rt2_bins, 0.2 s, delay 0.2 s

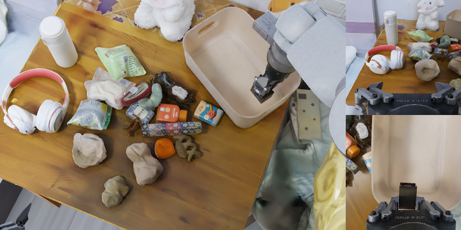R 595 -216 149, 1 4 -100, 66 -75 -3, 32. L 302 347 188, 79 -20 -58, -24 -97 0, 102. Camera 148 -17 1156, 35 2 -94, 5 -100 0

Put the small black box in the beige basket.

0 131 127 106 128 128 125 255 128 128 128 128 128 128 0
